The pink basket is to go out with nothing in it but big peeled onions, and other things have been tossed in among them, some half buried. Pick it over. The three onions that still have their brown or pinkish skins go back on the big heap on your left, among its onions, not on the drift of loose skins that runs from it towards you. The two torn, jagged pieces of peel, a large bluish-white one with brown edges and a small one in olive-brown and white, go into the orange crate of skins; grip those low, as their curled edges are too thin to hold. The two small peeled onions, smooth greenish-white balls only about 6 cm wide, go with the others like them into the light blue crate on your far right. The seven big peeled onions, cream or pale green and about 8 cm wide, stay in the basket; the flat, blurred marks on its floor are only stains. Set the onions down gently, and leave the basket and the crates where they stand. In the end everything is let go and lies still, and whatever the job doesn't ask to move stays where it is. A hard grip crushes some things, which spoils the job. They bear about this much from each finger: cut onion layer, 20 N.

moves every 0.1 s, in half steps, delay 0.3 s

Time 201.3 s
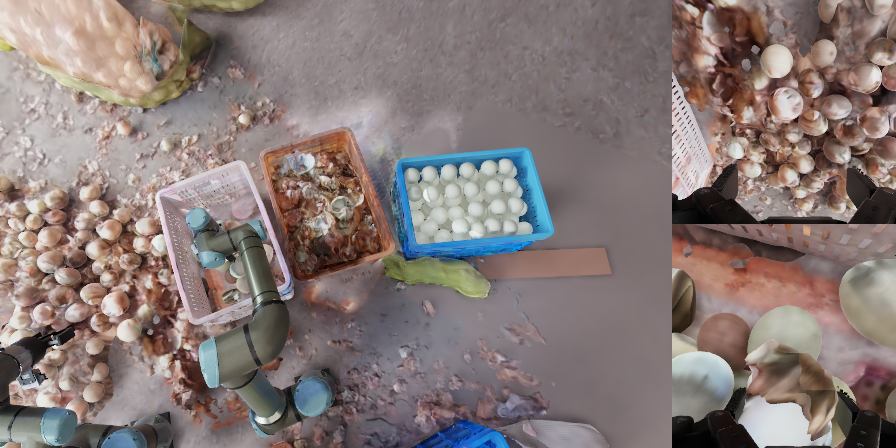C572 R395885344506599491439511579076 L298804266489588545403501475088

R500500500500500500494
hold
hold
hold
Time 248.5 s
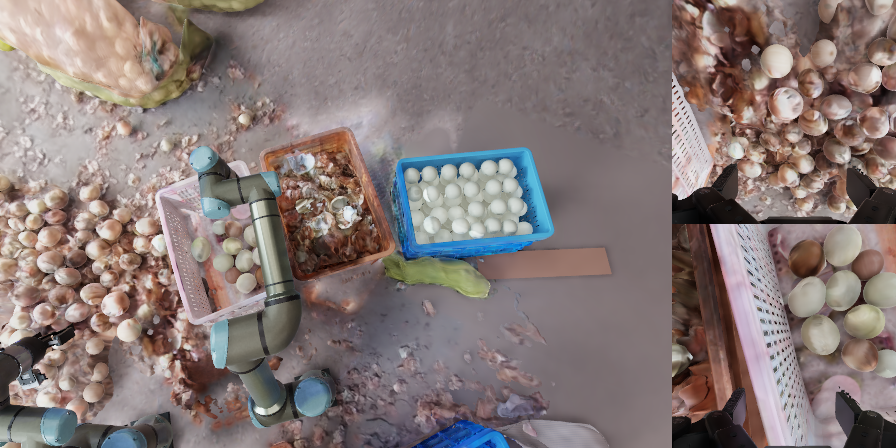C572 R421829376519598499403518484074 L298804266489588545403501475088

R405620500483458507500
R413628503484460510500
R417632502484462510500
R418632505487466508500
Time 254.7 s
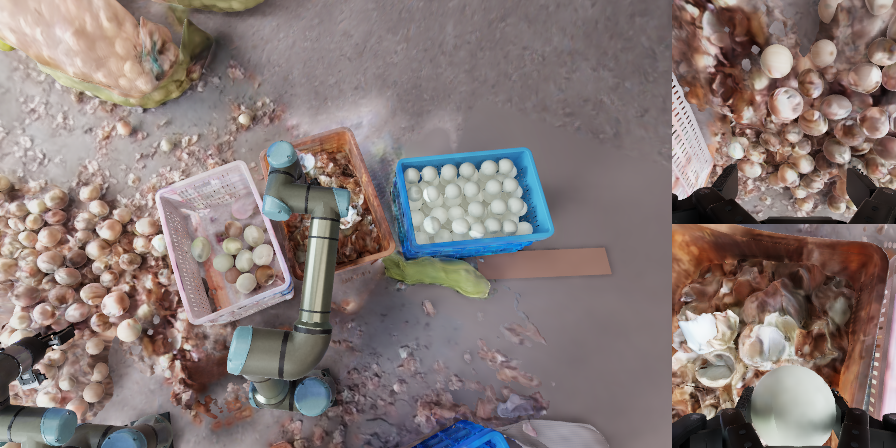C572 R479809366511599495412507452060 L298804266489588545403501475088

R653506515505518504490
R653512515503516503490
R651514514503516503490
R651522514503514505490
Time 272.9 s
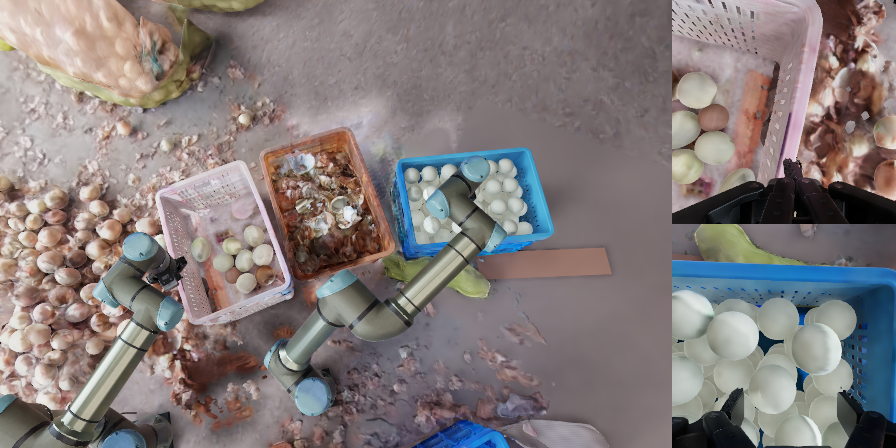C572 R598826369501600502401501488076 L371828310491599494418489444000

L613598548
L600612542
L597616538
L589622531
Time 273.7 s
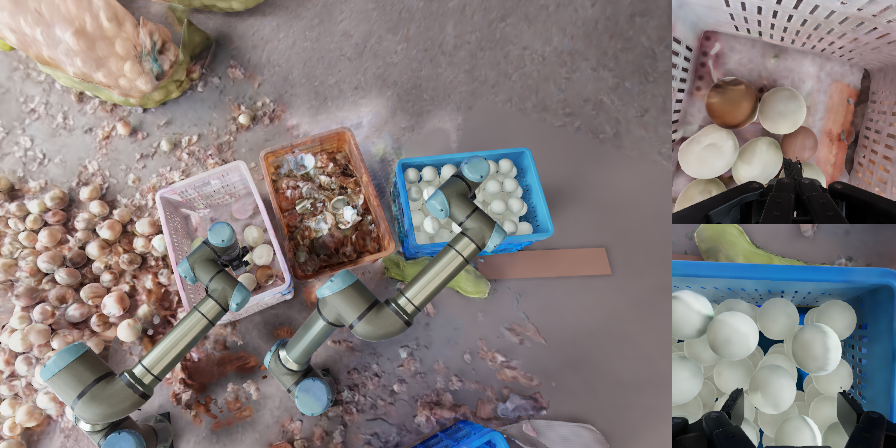C572 R598826369501600502401501488076 L411860327489599494417487446000

L509556499
L499526497
L499514497
L499504497
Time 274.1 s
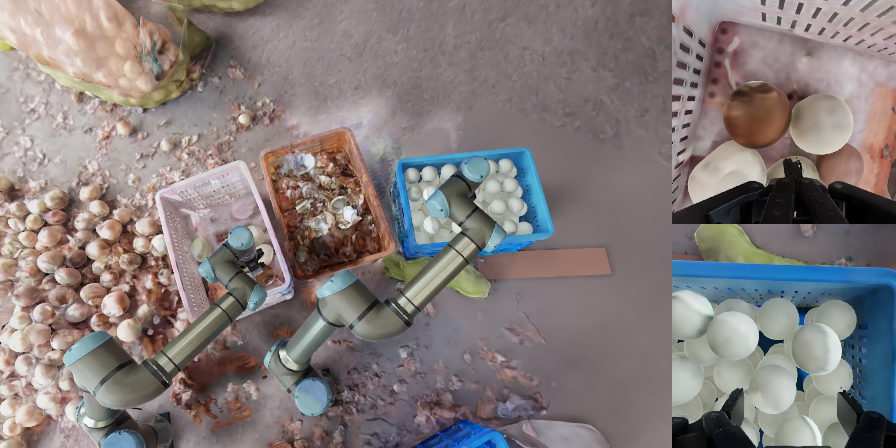C572 R598826369501600502401501488076 L419876329489599494417487446000

L499504497
hold
hold
hold
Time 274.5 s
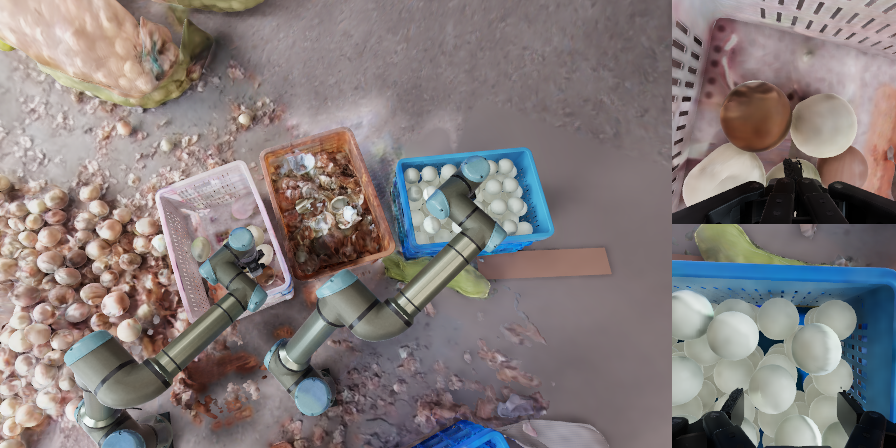C572 R598826369501600502401501488076 L418878329489599494417487446000

L498508499501498498500
L498516499501498496500
L496522499504498495500
L494518500
L494518500
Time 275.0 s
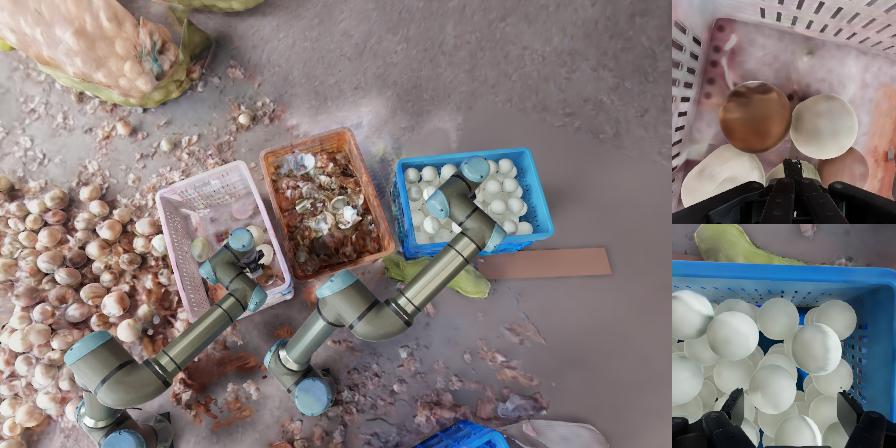C572 R598826369501600502401501488076 L418880329489599494417487445000

L496516501
L496516501
L496514499
L497512501
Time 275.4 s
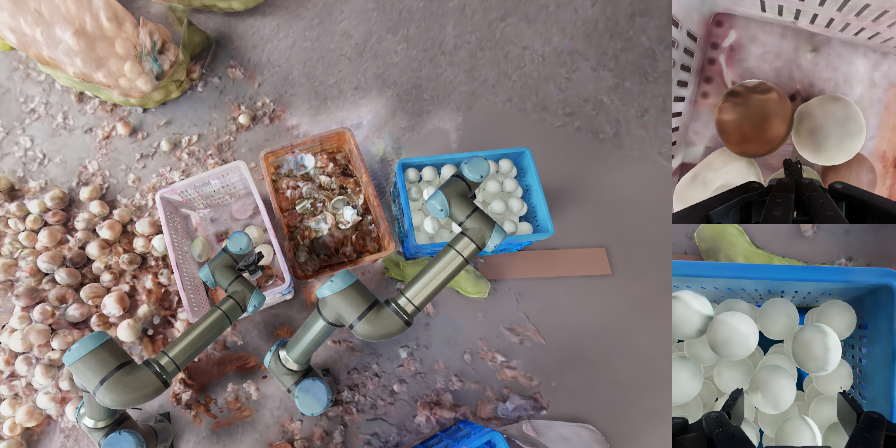C572 R598826369501600502401501488076 L418884328491599495417490445000

L497512501
L497512501
L496512501
L496512501
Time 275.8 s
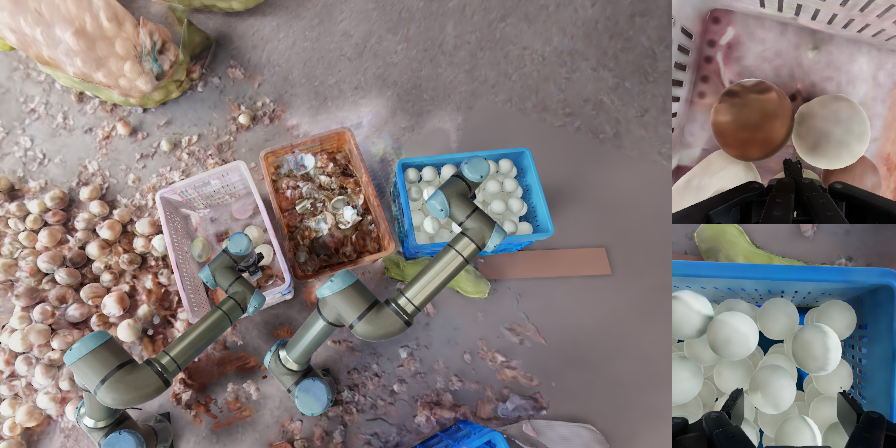C572 R598826369501600502401501488076 L418886328491599495417490445000

L496512501
L497512501
L497512501
L496512501
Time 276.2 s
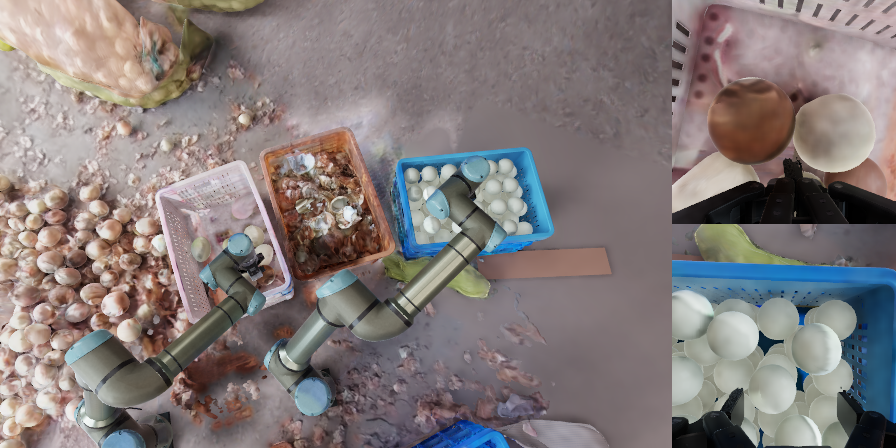C572 R598826369501600502401501488076 L418888328491599495417490445000

L496512499
L495508496
L496506494
L497502491
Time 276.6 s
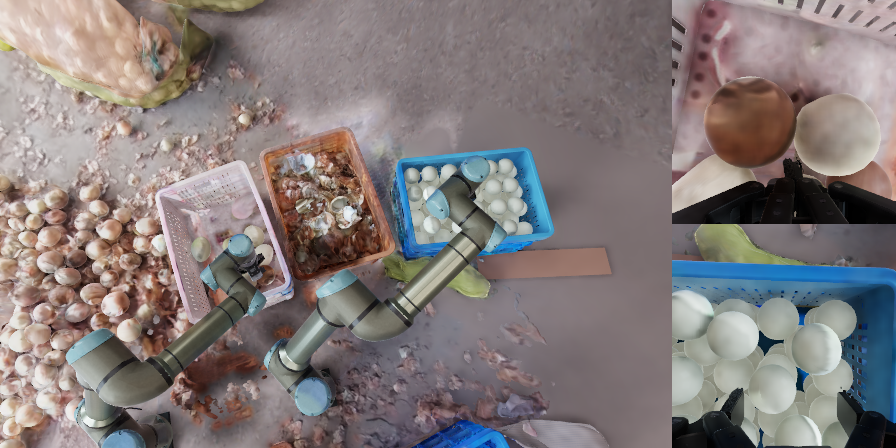C572 R598826369501600502401501488076 L417890328491599495417490445000

L497496491
L499494489
L497492489
L497492489
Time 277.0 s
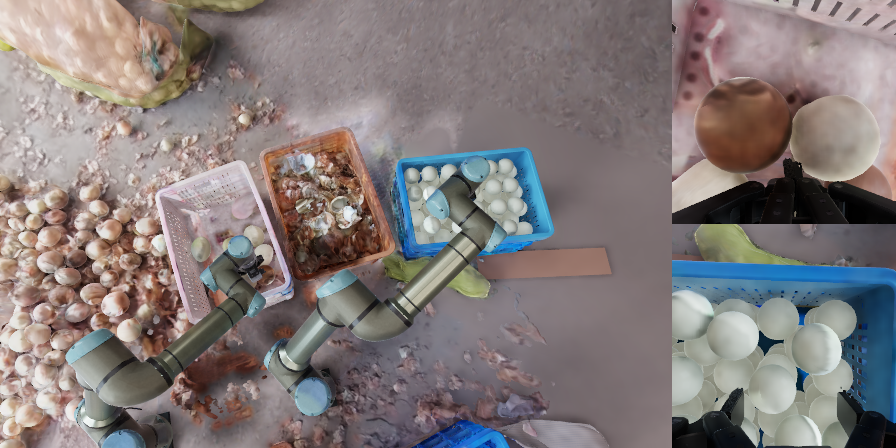C572 R598826369501600502401501488076 L417891327491599495417490444000

L496492488
L497492489
L498494487
L498494487
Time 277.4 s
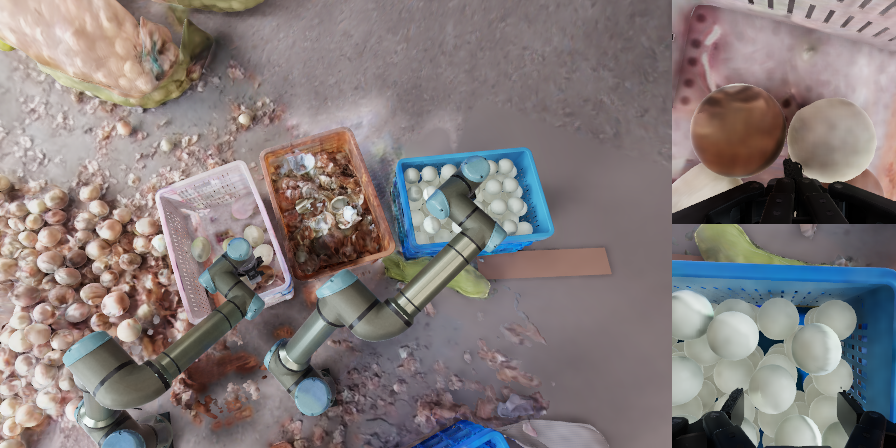C572 R598826369501600502401501488076 L416890325491600495417490444000

L496494486
L496494486
L496494486
L498494487
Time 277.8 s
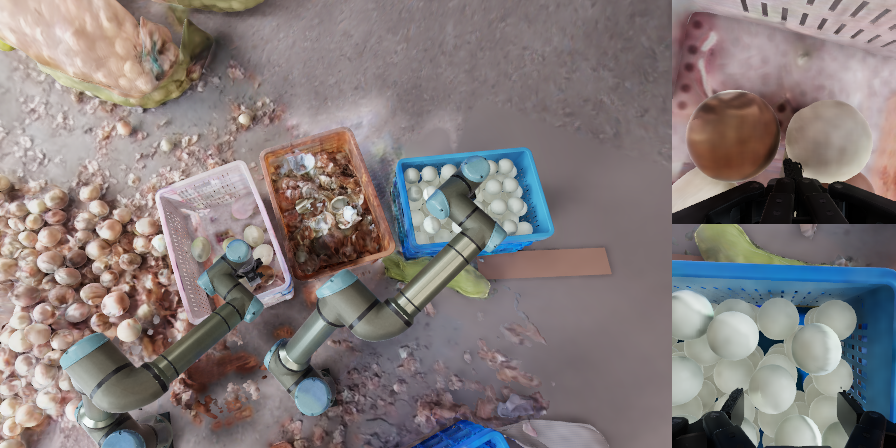C572 R598826369501600502401501488076 L416889323491600495417490444000

L497494489
L497492489
L497492489
L498492487
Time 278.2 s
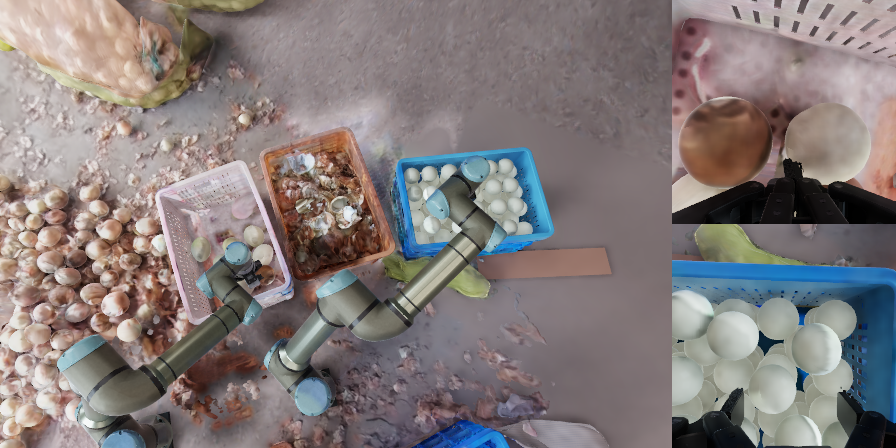C572 R598826369501600502401501488076 L415889321491599495417490444000

L497492489
L497494489
L497494489
L498494487
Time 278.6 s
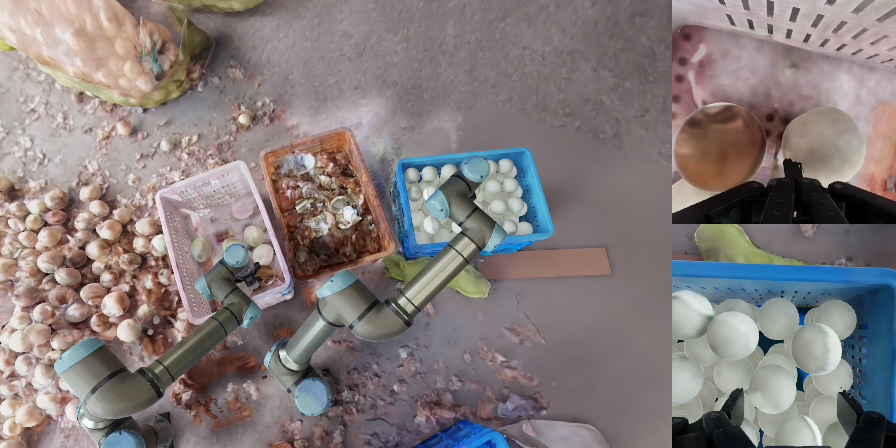C572 R598826369501600502401501488076 L415888319491599495417490444000

L498494487
L499496491
L499496496
hold
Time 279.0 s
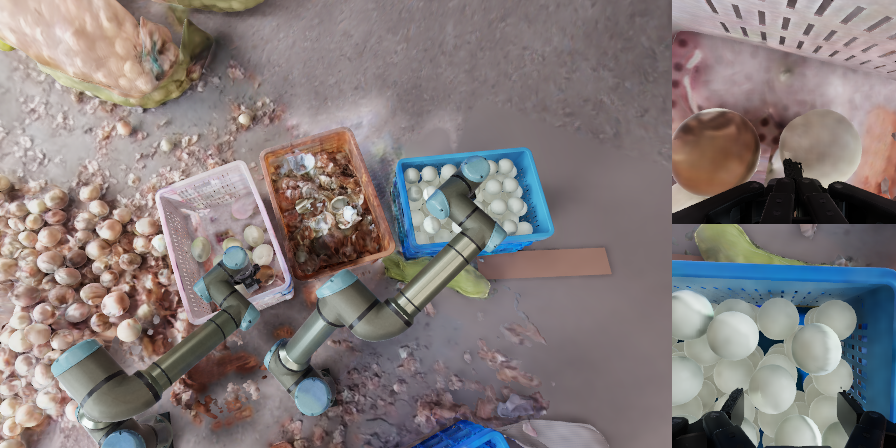C572 R598826369501600502401501488076 L415887317491599495417490444000

hold
L487496506494512494540
L472496514489524490540
L458496524482534485540
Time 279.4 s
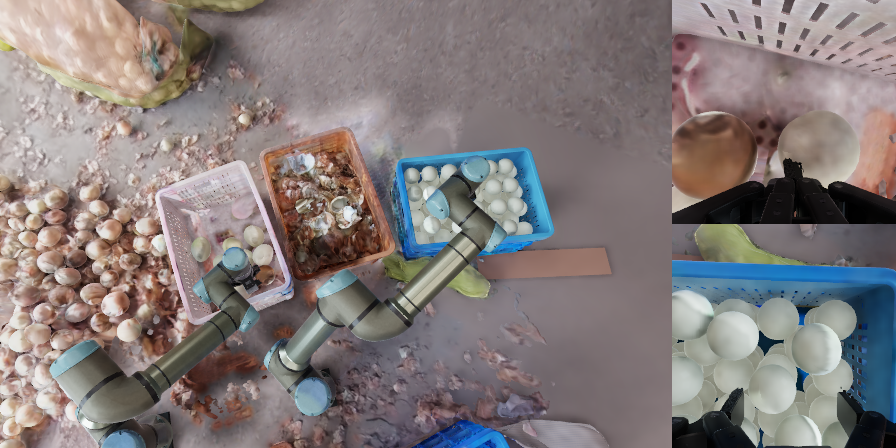C572 R598826369501600502401501488076 L414887316491599495417490444000

L458498524481536487540
L456496525479536487540
L456496525481538487540
L455496527480538485528
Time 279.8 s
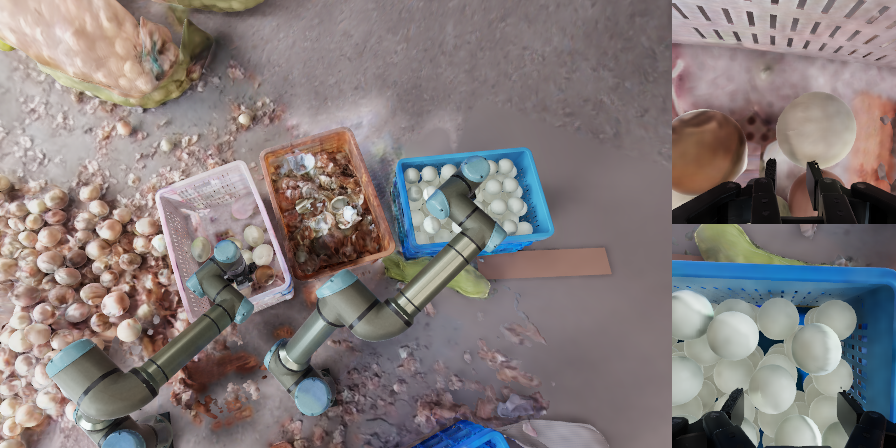C572 R598826369501600502401501488076 L410886319496599489410491458034

L456498525480538485515
L463498522483530488500
L472498516488524492500
L484498510493512496500
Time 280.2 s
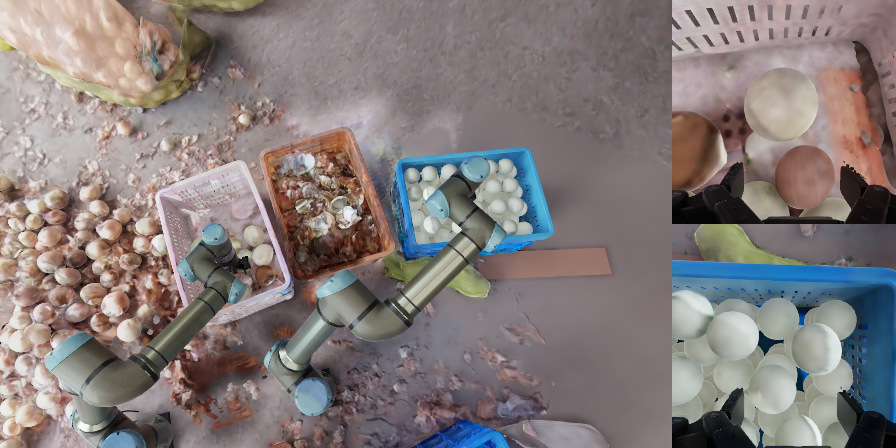C572 R598826369501600502401501488076 L402886323500597476402496482080

L492500506497506497500
hold
hold
hold
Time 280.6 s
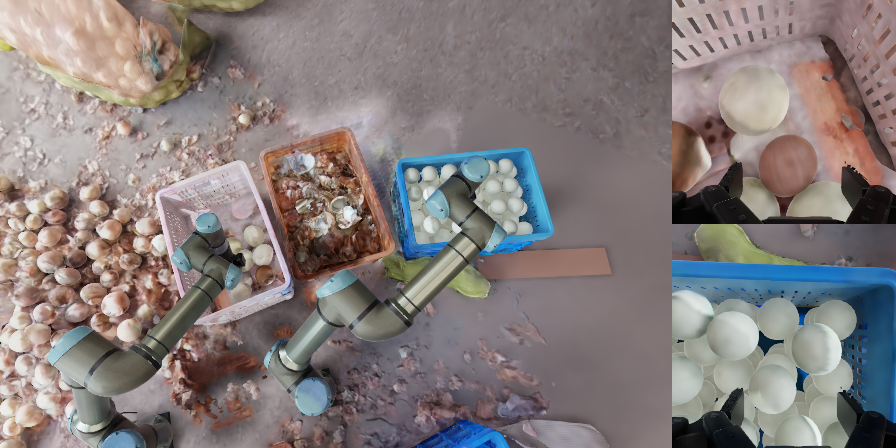C572 R598826369501600502401501488076 L397885325502595469400500495081

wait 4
L500518494
L500536487503502499500
L502548482
L503544484
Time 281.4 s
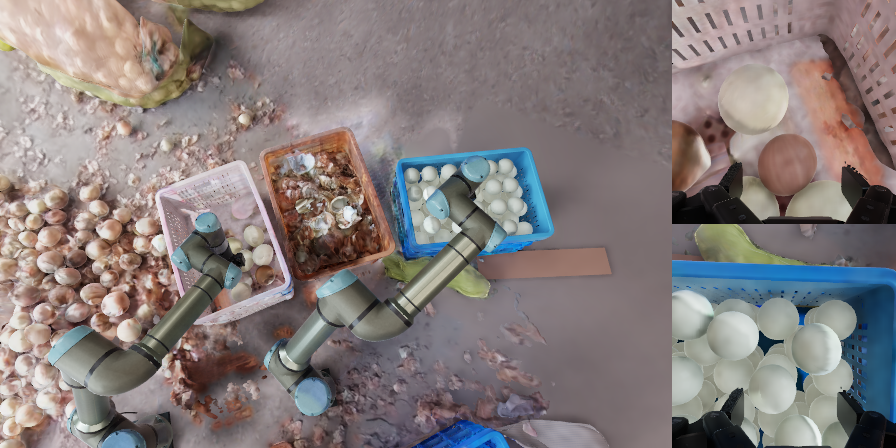C572 R598826369501600502401501488076 L397886326502595469400500495081

L503536486
L501542485
L503536486
L502532488
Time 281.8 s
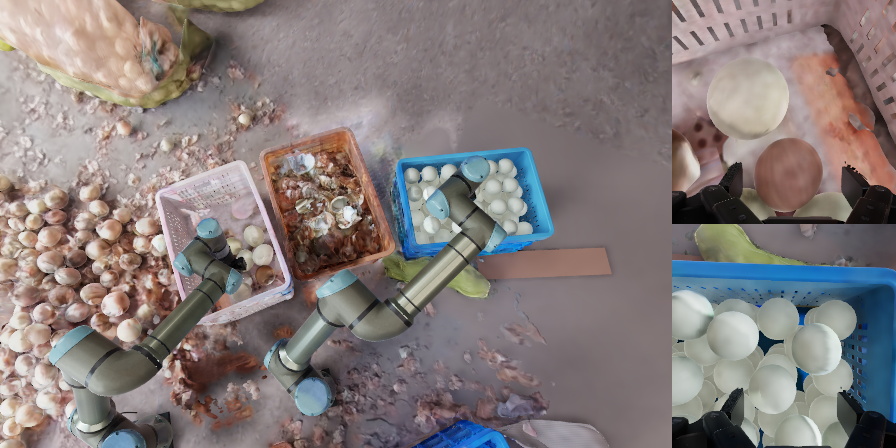C572 R598826369501600502401501488076 L397893323502595470400501496081

L503518492
L502510494
L503502497500500500460
L503500497500500500460
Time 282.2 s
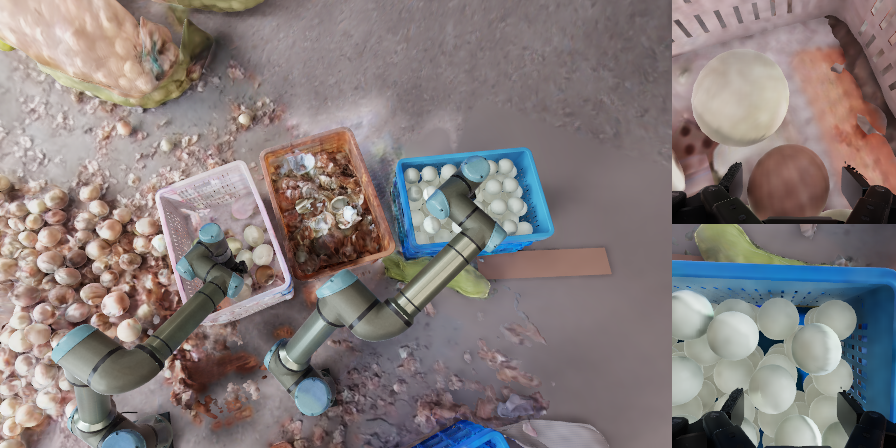C572 R598826369501600502401501488076 L397899321502595470400501496081

L501500498500500500460
L499500497499500502460
L497500497499500502460
L497500497499500502460
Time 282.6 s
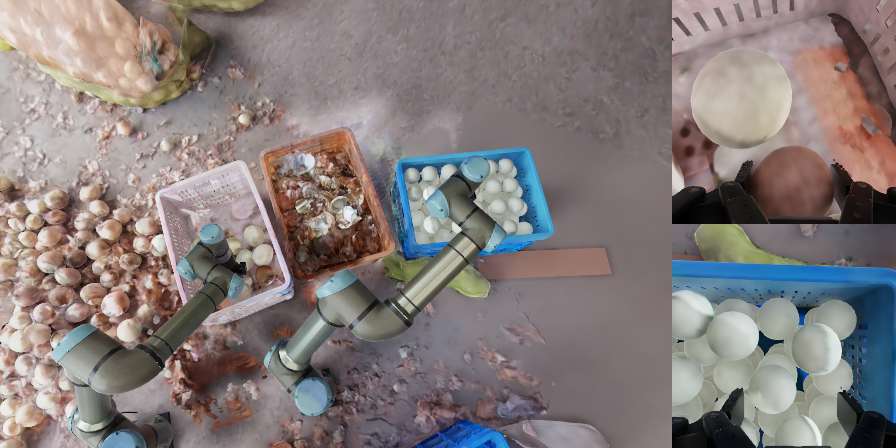C572 R598826369501600502401501488076 L398900321503595470400502496064

L499500497500500500460
hold
L499494497
L499486496
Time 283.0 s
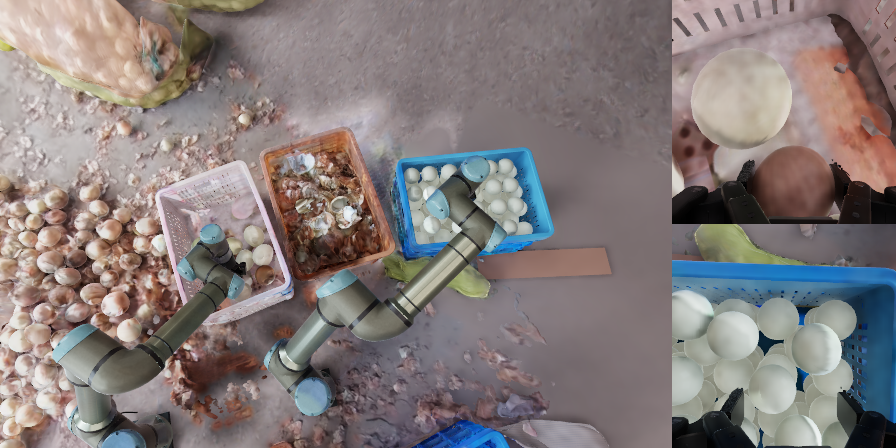C572 R598826369501600502401501488076 L398900321502595470400501496062

L499458489
L504430487
L507390485501496503490
L509368490503492503490
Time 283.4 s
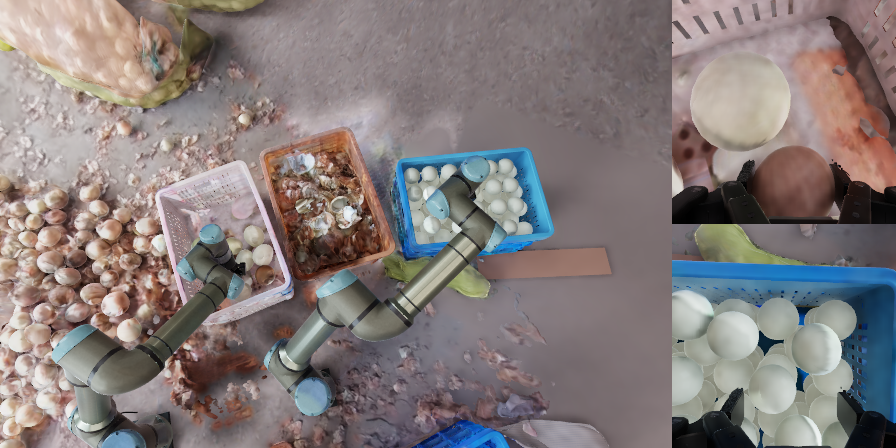C572 R598826369501600502401501488076 L398899320502595470400501496062

L502348494504484506490
L496344499506478506490
L485342499506474508490
L478342497506472506490
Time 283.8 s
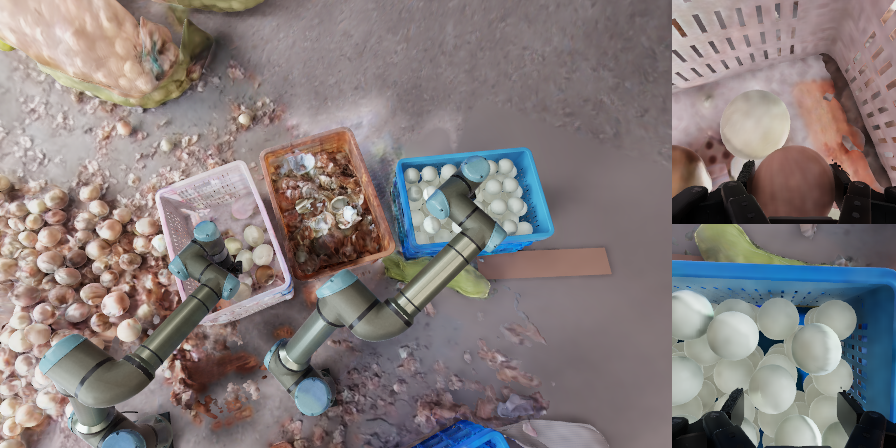C572 R598826369501600502401501488076 L398877318502596471400499491062

L462346494508468509490
L450348492508464509490
L430360487510462509490
L415370482508462507490
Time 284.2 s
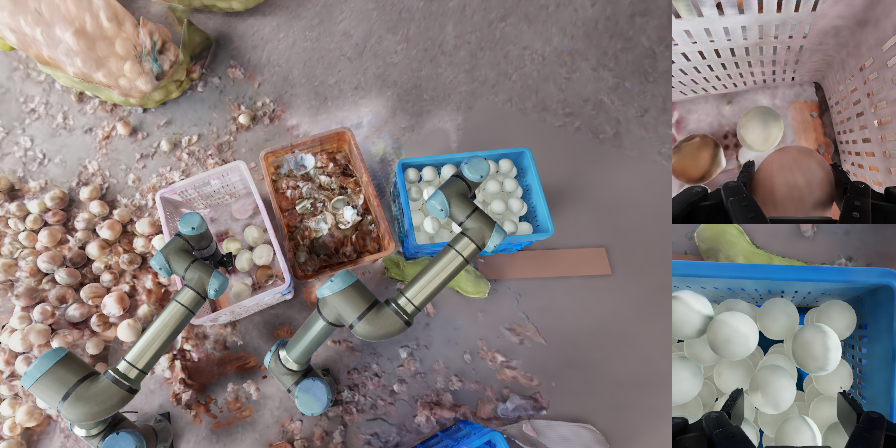C572 R598826369501600502401501488076 L395852318501597474403495477062

L389400474510462508490
L373420471508460507490
L356462463508460507490
L352488464508460507490
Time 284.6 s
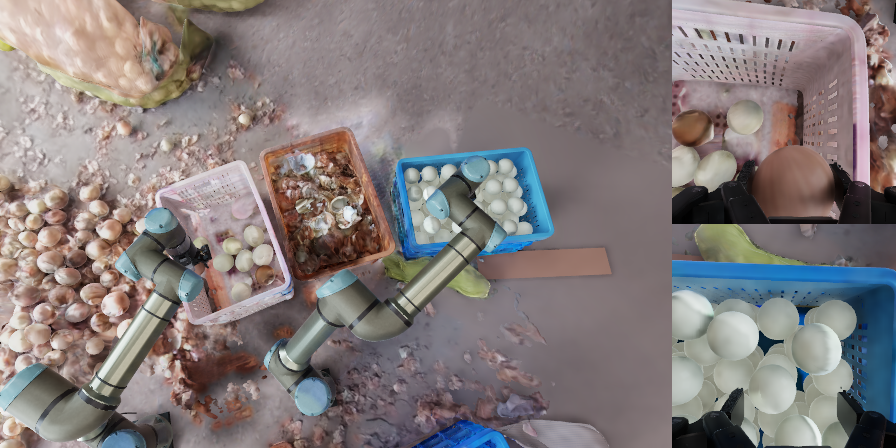C572 R598826369501600502401501488076 L382828315502598479411492454062

L351522461510462508490
L354534462510462508490
L360552460509462505490
L363558463507464504490
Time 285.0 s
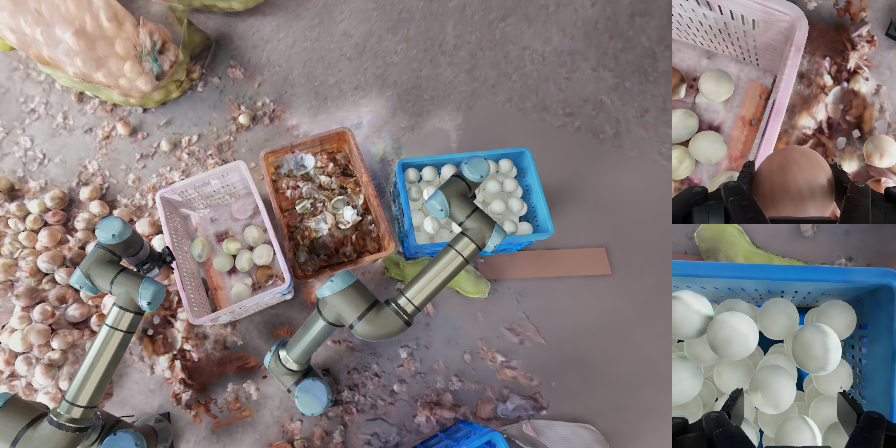C572 R598826369501600502401501488076 L357822309501599485426491434062

L367568462508468503490
L369572463508470503490
L372578462508474503490
L373580464508476503490
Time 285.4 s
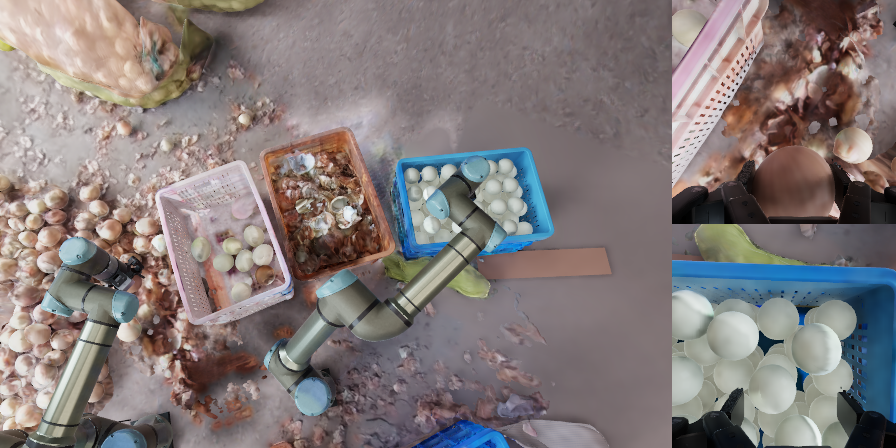C572 R598826369501600502401501488076 L332832302501599490443492418062

L375582465506484502490
L375584463504492501490
L377584464
L377588464
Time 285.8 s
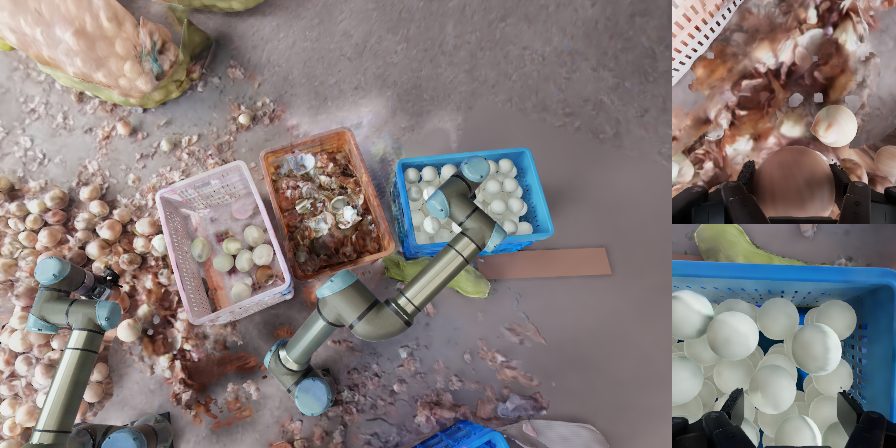C572 R598826369501600502401501488076 L308846296501600495457495410062

L391580468
L403574470
L433564480
L452560486
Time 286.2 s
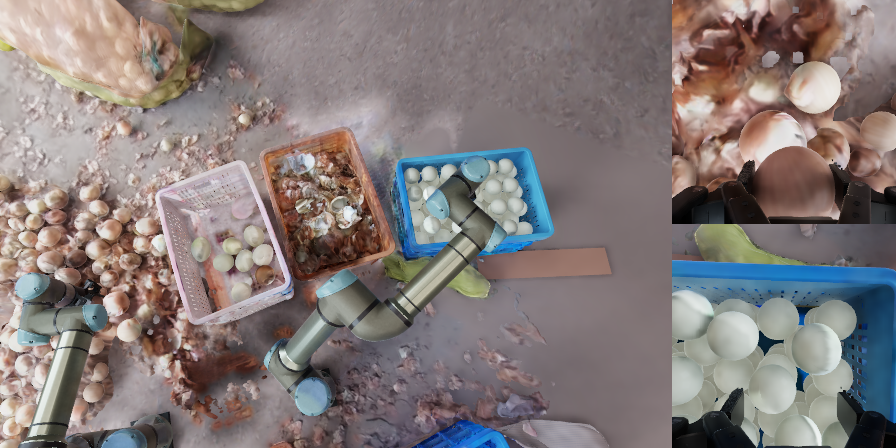C572 R598826369501600502401501488076 L286861290500600496459496409062

L481546494
L491538497
L500520500
L500510500
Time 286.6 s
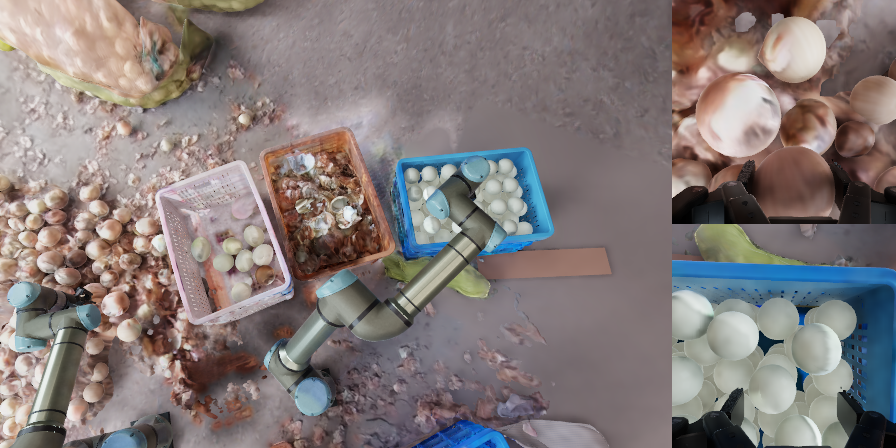C572 R598826369501600502401501488076 L274873286500600496459496409062

hold
hold
hold
hold
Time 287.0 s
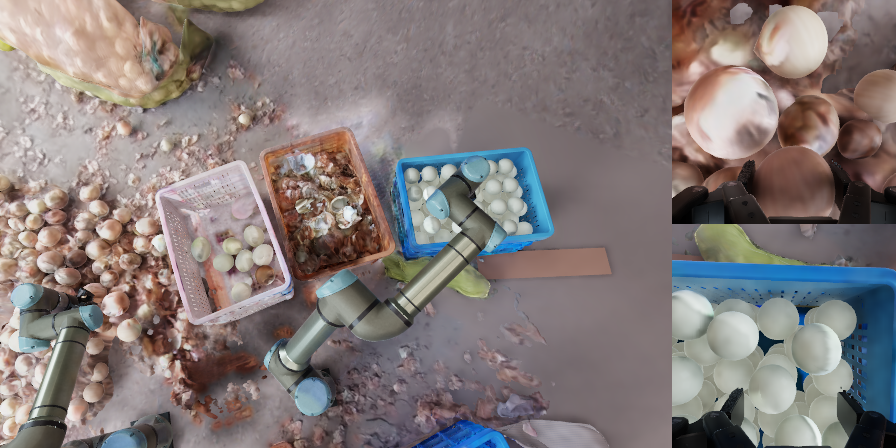C572 R598826369501600502401501488076 L274877286500600496459496409062

L500502500
L500508500
L500510500
L500514500
L500512500
L500514500
L500512500
L500514500
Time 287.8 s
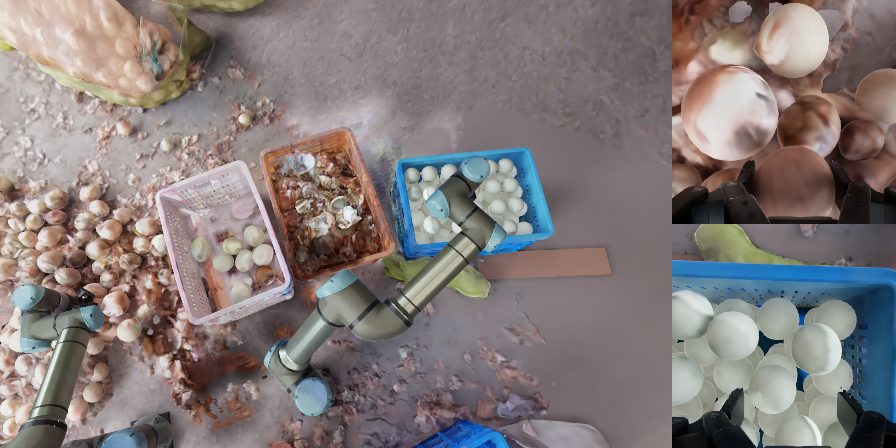C572 R598826369501600502401501488076 L274878286500600496459496409062

L500514500
L500514500
L500500500
L500500500
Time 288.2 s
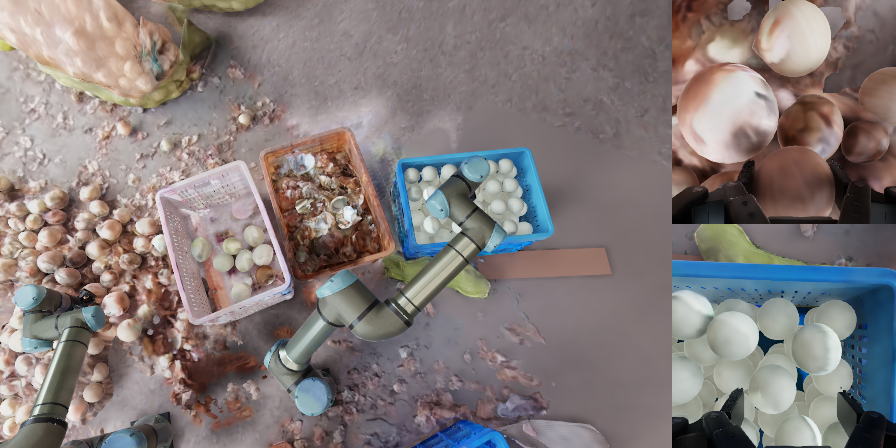C572 R598826369501600502401501488076 L274880286500600496459496409062

hold
hold
hold
hold
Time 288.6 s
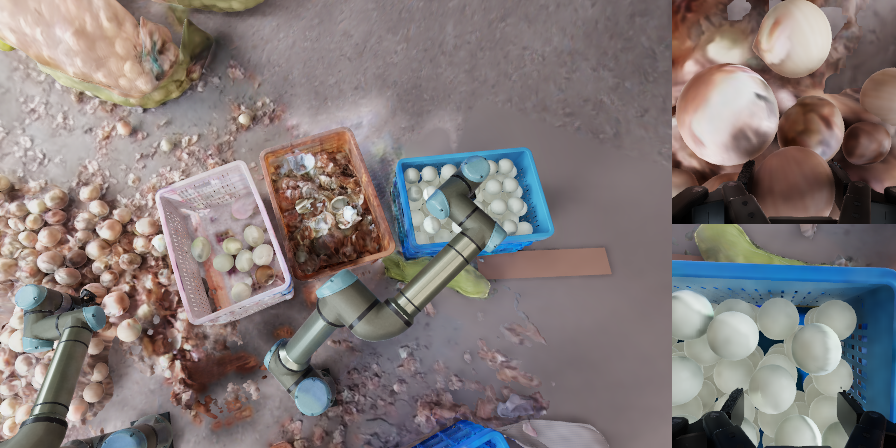C572 R598826369501600502401501488076 L274880286500600496459496409062

L499500502500500500516
L499500502500500500516
L499494502500500500516
L499488502500500500511
L499458502
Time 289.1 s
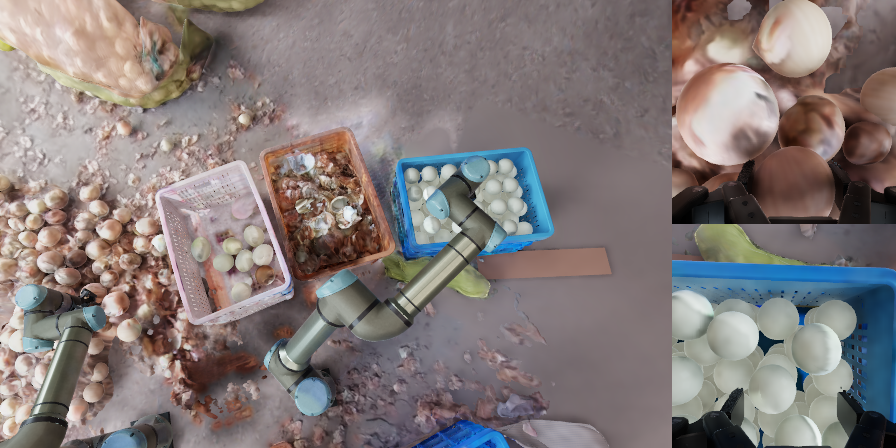C572 R598826369501600502401501488076 L274880286500600496459496409064

L499432502
L533410515502500501510
L567410526502500501510
L607412540500500500510
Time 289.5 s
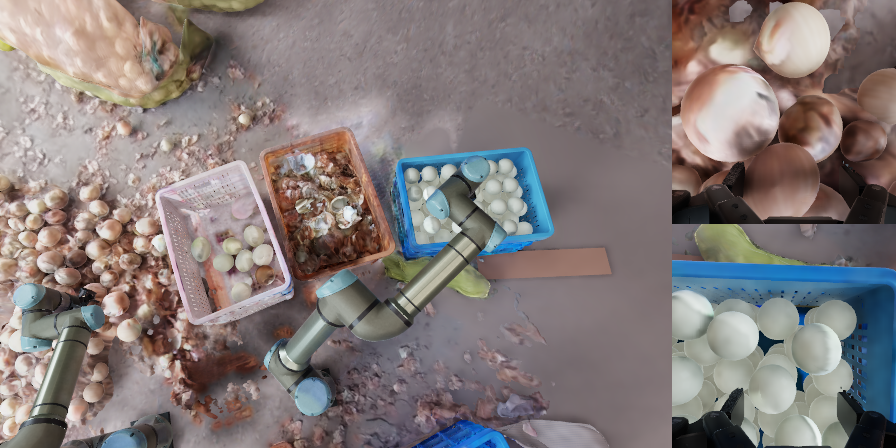C572 R598826369501600502401501488076 L274876286500600496459496409078

L620416544
L630422545
L632424546
L632426546
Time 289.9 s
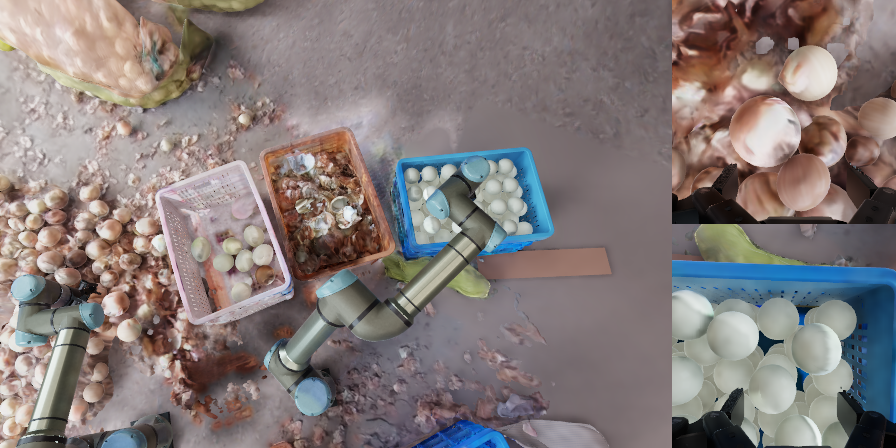C572 R598826369501600502401501488076 L286861291500600496459496409088

L632428546
L635430545
L635436543
L639440544
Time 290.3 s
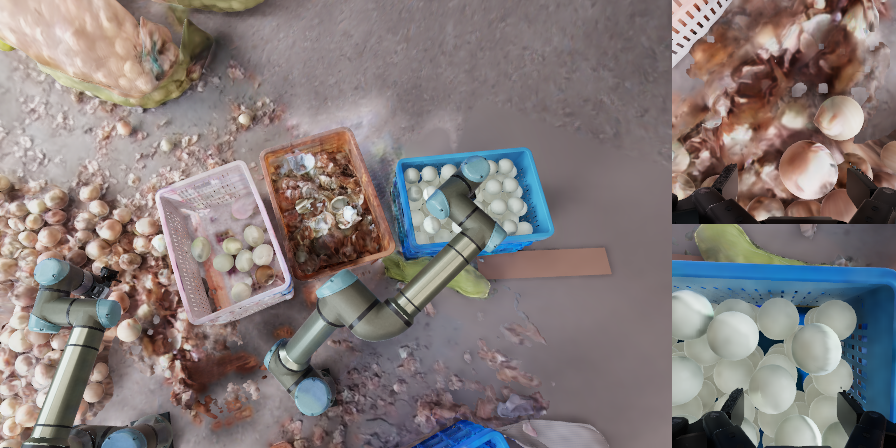C572 R598826369501600502401501488076 L310847299500600496459496409088

L639444544
L644452543497506495500
L644458541493512489500
L648472543490520484500
